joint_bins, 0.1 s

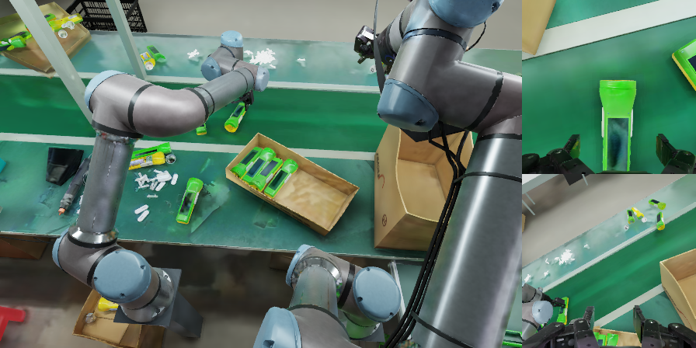R joints 69 -125 99 -103 -77 -165, 397 -249 553, 65 1 -76, -38 -87 -33, 49. L joints 66 -45 64 -109 -90 -8, 760 123 74, 0 0 -100, 25 97 0, 88. Camera -176 -35 936, 57 3 -82, 7 -100 1

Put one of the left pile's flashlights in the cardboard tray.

128 128 128 128 128 128 143 128 129 129 126 128 128 182
